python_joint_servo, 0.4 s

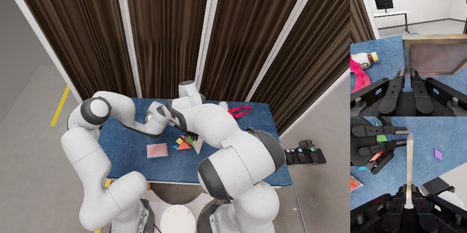R joints -78 -16 104 -129 14 108 -9, 369 -57 187, -35 -21 -91, -28 -90 32, 9. L joints 42 57 -60 -126 -36 143 90, 448 -90 102, -26 -89 -37, -95 30 -6, 10. Camera -127 35 1111, 56 2 -83, 7 -100 2
right.servo_j([-1.362, -0.288, 1.812, -2.257, 0.239, 1.883, -0.154])
right.gripper.move(0.009)
left.servo_j([0.731, 0.993, -1.047, -2.200, -0.626, 2.501, 1.565])
left.gripper.move(0.010)

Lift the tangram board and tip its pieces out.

right.servo_j([-0.836, -0.233, 1.253, -2.418, 0.293, 1.977, -0.297])
right.gripper.move(0.000)
left.servo_j([0.732, 0.845, -1.109, -2.335, -0.691, 2.674, 1.505])
left.gripper.move(0.000)
